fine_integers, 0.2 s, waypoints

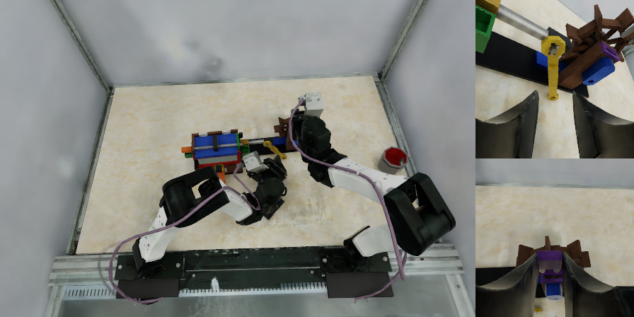R 400 -162 200, 99 4 -16, 3 -100 -2, 25. L 315 -83 86, 100 -5 -7, 0 -80 60, 36. Camera -194 7 963, 51 2 -86, -2 -100 -4
39960,-16232,19996,-23627,-162,-20118,2549,31517,-8343,8647,19222,5908,17572,3561

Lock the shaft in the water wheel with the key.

39964,-16474,18477,-23952,-396,-19970,0,31521,-8321,8649,19220,5918,17583,3544
